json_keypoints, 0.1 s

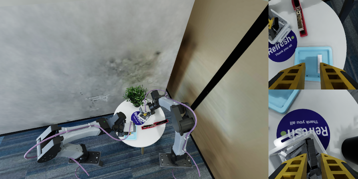R 328 -105 49, -5 62 -78, 88 39 26, 18. L 164 3 95, 14 -61 -78, -99 -2 -15, 20. Camera -110 -50 884, 64 3 -77, 3 -100 -2
{"right": {"points": [334.0, -179.9, 143.3, 311.3, -112.8, 44.5, 345.1, -97.8, 54.4]}, "left": {"points": [148.0, 75.4, 188.4, 144.8, 2.0, 91.5, 183.9, 3.0, 97.6]}}

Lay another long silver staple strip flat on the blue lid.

{"right": {"points": [338.7, -174.7, 141.2, 317.0, -106.6, 43.1, 349.7, -92.0, 53.0]}, "left": {"points": [148.0, 75.4, 188.4, 145.2, 2.0, 91.6, 183.5, 3.0, 97.5]}}
